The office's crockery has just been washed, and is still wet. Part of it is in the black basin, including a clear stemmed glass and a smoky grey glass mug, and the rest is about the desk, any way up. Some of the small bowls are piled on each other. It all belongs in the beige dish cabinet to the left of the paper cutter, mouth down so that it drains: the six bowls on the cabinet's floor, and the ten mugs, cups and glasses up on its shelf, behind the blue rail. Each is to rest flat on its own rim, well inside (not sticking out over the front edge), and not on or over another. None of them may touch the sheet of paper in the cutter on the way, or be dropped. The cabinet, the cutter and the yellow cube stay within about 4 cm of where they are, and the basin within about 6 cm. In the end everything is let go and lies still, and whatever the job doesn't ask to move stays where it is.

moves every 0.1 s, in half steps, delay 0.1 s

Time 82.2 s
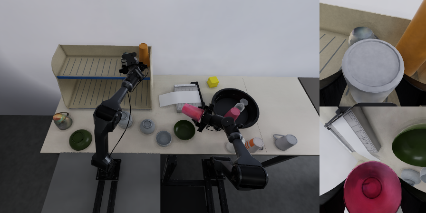C559 R557708366457562565458550424074 L461685438479555581597499526073

R464496501498506516490
R472496501498506513490 L500500500
R476498499498504513490
R474498498498504513490 L500502497
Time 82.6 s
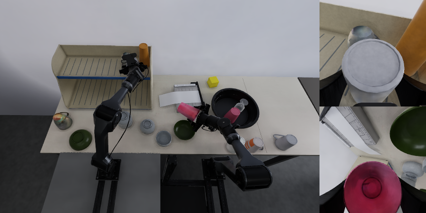C559 R551706366454559567453548426074 L461685438479554582597499526073

R477500498497504510490
R478500499498504509490 L500504497
R481500499497504508490 L500504497
R481500499496504509490 L500506497
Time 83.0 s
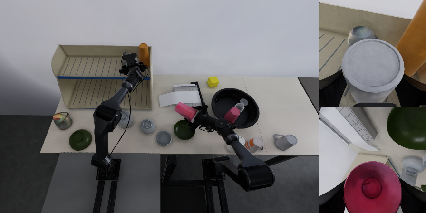C559 R547706366452557567450546426074 L461685438479554582597499525073

R481500499496502509490 L500506497496500505490
R487500500497502508490 L500506497
R493502500498502506490 L498506496
R497504500 L498506496
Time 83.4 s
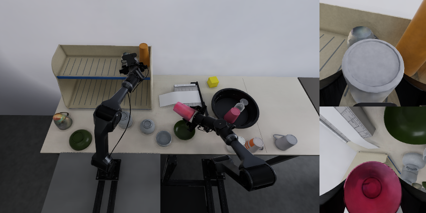C559 R545705365451556567448543426074 L461685438479553582597499525073

R497506500 L500506497
R497504500 L500506497
R497504500 L498506496
R500506500 L498504496
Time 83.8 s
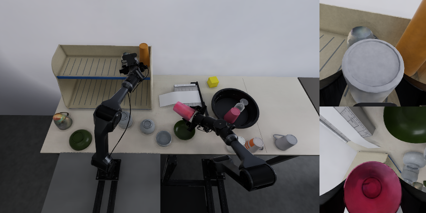C559 R545705365451555568447543427074 L462685438479553582597500525073

R500504500 L497504498
R500504500 L498504499
R500504500 L498504499
R498504499 L497504500
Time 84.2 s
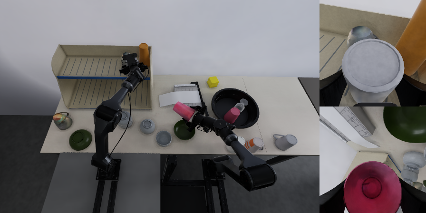C559 R545705365451555568447543427074 L462685438479554582597501525073

L497504500
L497504500
L497504500
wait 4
L500502500500498500524
L500502500500498500524
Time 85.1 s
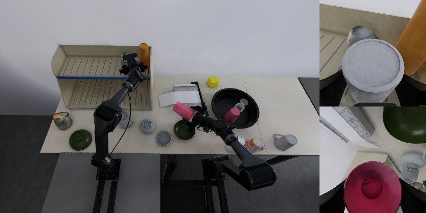C559 R545705365451555567447542427074 L462685438478554582597501525075

L500502500500498500520
L502496501
L503492502
L503492502
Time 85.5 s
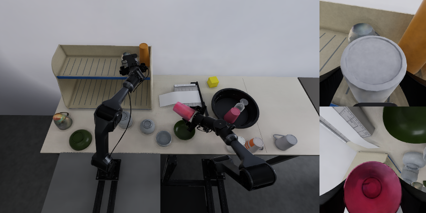C559 R545705365451555567447542427074 L461687438477555580597502526096

L504492501
L507482483501500496500
L511470466
L516466442494498491500
L519470424489496484500
L527486416484494478489
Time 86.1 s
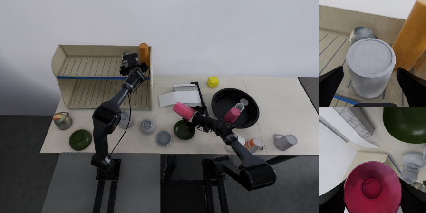C559 R545705365451555567447542427074 L463682433478555581596499526096

L536498415479494475489
L545510419477496471494
L551516421475496467500
L556522424473496465500
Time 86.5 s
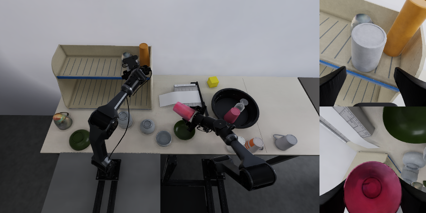C559 R545705365451555567447542427074 L469680421484564575595488530086

L561524428472494464500
L564524430471494461500
L566522434471494461500
L569516437471496461500
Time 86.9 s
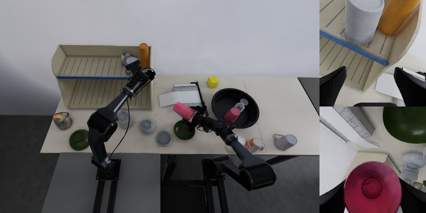C559 R545705365451555567447542427074 L479684410495577564590476536086

L571516438471496461500
L572516436470496460500
L574516437470494460500
L574516437469494462500
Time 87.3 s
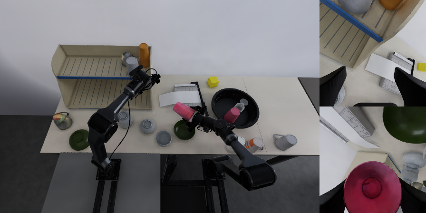C559 R545705365451555567447542427074 L490687400510585551583465543086

L575516439469494462500
L575516439466496462500
L577518440465496464500
L578520438462496464500
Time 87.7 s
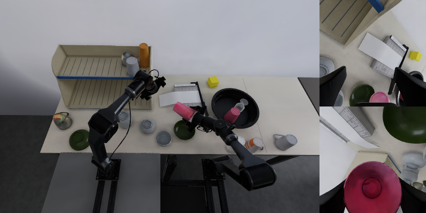C559 R545705365451555567447542427074 L501689391525589538573457552086

L578520438463496465500
L555514456473498475500
L550514460474498478500
L546516464475496479500
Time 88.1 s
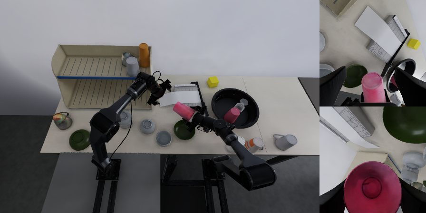C559 R545705365451555567447542427074 L511691384538589525565455561086

L547518463474496481500
L536514472481498486500
L532512477484498488500
L528510479484498488500
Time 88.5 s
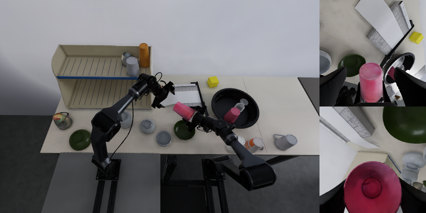C559 R545705365451555567447542427074 L517692379546587516560456567086

L528510479486498489500
L524510481486498489500
L523512482487498490500
L522512484487498490500
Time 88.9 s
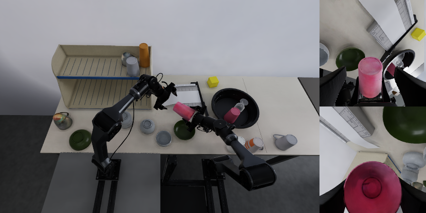C559 R545705365451555567447542427074 L520693377550586512557457570086

L522510484489498492500
L522508484490500490500
L517508487493500492500
L512508494494500495500
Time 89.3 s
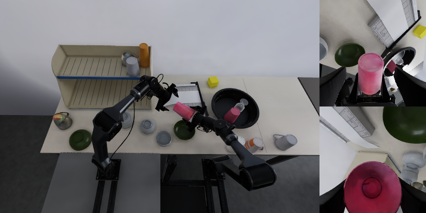C559 R545705365451555567447542427074 L523693375553584508555458572086

L508506496
L506506495
L506502495
L505502496
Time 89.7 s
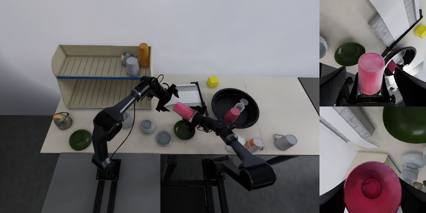C559 R545705365451555567447542427074 L523694375553584508555459573086

L505502496
L504504498
hold
hold
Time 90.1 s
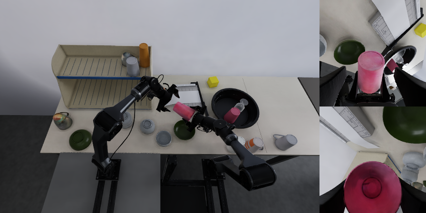C559 R545705365451555567447542427074 L524694374554584506554459573086

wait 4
L510512500
L520524500500502500500
L527534500
L528534499501504498500
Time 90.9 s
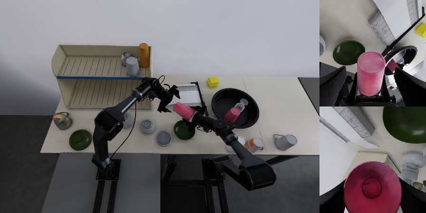C559 R545705365451555567447542427074 L526697374554584506554459573086

L520524500
L517518500
L516514502
L514514501
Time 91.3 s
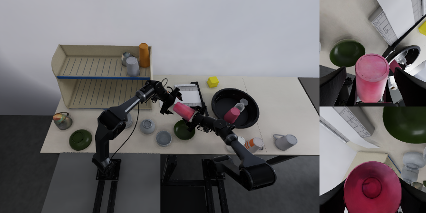C559 R545705365451555567447542427074 L529701374555583505555459573086

L514514498
L513512500
L511510498
L510510500
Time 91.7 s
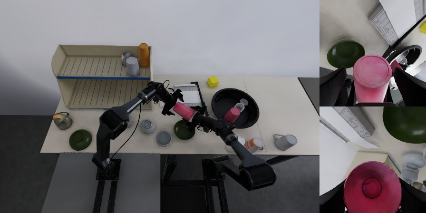C559 R545705365451555567447542427074 L532704374555583505555459572086

L510510500
L507506500
L503502500
hold
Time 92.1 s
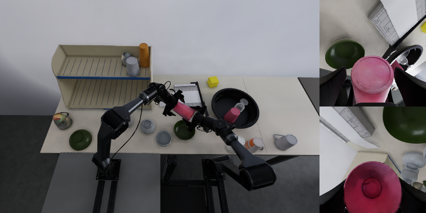C559 R545705365451555567447542427074 L533705374555583505556459572086

hold
L500498500498500499460
L500498500498500499460
L500498500500500500460
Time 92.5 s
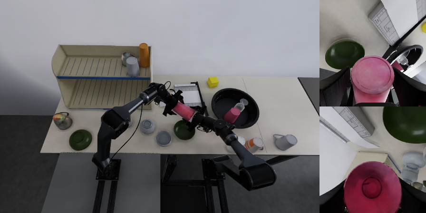C559 R545705365451555567447542426074 L533705373555583505555459572068

L498498499499500502460
L500498500499500502460
L500498500500500500460
hold
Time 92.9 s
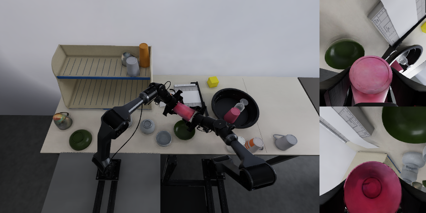C559 R545706365451555567447542426074 L533705374555583505555459572064

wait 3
R502500501500500500522
R502500501500500500522
R499500502500500500518
R502500501
